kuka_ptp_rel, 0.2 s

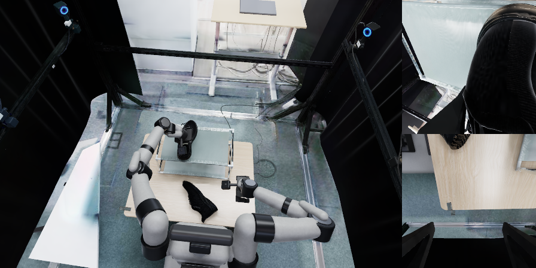R joints -53 74 -74 -141 -8 58 -56, 304 -193 251, 2 -1 -100, 100 -2 2, 89. L joints -59 24 -41 -56 -66 -66 -32, 568 106 299, 20 -36 -91, 0 93 -37, 8. Camera -120 5 1418, 55 3 -83, 8 -100 2

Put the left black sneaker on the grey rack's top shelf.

L: PTP_REL {A1 0.04, A2 0.10, A3 0.01, A4 -0.19, A5 0.20, A6 0.07, A7 -0.16}
L: GRIP(0.0)
